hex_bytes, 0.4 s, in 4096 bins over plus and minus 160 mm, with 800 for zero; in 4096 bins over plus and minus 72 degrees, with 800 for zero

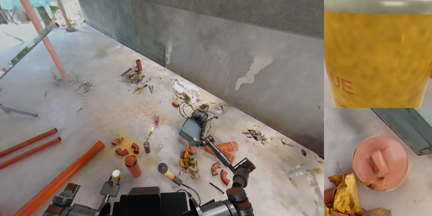R 338 1253 664, -7 88 47, 99 0 13, 72. L -451 1367 355, 14 19 97, 99 0 -14, 72. Camera 1486, 0 73 69, 100 0 0

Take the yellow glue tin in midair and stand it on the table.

80080080080080080000074C7B682680D86C7FF154
